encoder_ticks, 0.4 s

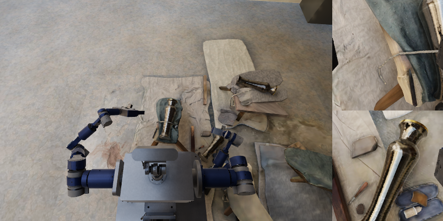R joints -97 95 122 -135 6 101 -9, 389 -439 269, 42 -15 -90, -36 -93 -1, 86. L joints -119 -63 135 -120 -39 74 -41, 499 175 415, 42 -55 -72, -41 -82 39, 86. Camera -120 -44 1502, 50 1 -87, 0 -100 -1
946,3124,3438,514,2111,3197,1942,86,694,1330,3584,677,1604,2886,1579,86

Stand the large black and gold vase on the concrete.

987,3125,3446,561,2080,3234,1955,86,622,1270,3610,748,1563,2931,1555,86
